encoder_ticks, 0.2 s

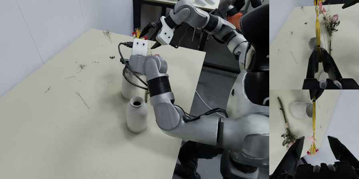R joints -80 -75 35 -2 -5 14 71, 376 -184 234, 66 20 -72, 68 24 69, 61. L joints -92 18 -31 20 -11 64 -48, 387 -80 183, 39 -67 -63, -92 -34 -20, 8. Camera 172 432 606, 28 -66 -70, -92 -38 0
1143,1192,2447,2023,1993,2212,2860,61,1006,2248,1697,2276,1923,2774,1506,8

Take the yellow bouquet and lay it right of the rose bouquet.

1141,1195,2447,2024,1997,2211,2857,60,999,2245,1695,2269,1927,2775,1509,0
